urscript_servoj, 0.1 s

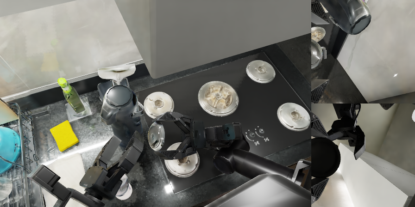R joints -10 -29 43 -79 -44 -61 57, 335 -19 301, 12 85 51, 91 -29 29, 78. L joints 25 21 8 -151 87 43 12, 354 40 341, 68 -72 -11, -40 -50 77, 101. Camera 143 56 861, 44 -17 -88, -37 -93 0
servoj([-0.1806, -0.5004, 0.7515, -1.3737, -0.7714, -1.0584, 0.9965]) # right
rq_move(62) # right
servoj([0.4434, 0.3732, 0.1405, -2.6339, 1.5148, 0.7559, 0.2109]) # left
rq_move(6) # left

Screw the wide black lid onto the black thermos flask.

servoj([-0.1853, -0.4561, 0.7592, -1.3553, -0.7817, -1.0733, 1.0032]) # right
rq_move(161) # right
servoj([0.4526, 0.3557, 0.1096, -2.6338, 1.4738, 0.7488, 0.1959]) # left
rq_move(5) # left
